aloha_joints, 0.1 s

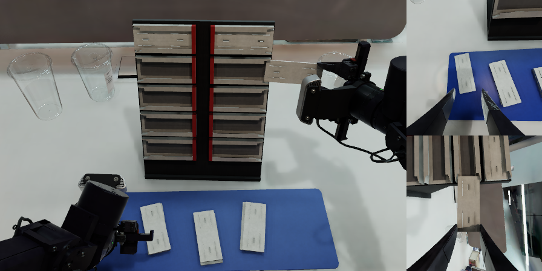R joints 4 102 73 13 -21 -85, 540 -200 234, 86 44 -28, 34 -7 94, 38. L joints -29 91 45 -11 -19 -20, 346 183 49, 59 5 -81, -1 -100 -7, 52. Camera 8 10 708, 64 0 -77, -1 -100 -1
[-0.498, 1.584, 0.790, -0.198, -0.336, -0.343, 0.59, 0.072, 1.787, 1.281, 0.227, -0.369, -1.481, 0.43]

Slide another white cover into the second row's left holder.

[-0.471, 1.622, 0.815, -0.256, -0.345, -0.433, 0.59, 0.073, 1.786, 1.310, 0.176, -0.372, -1.531, 0.30]
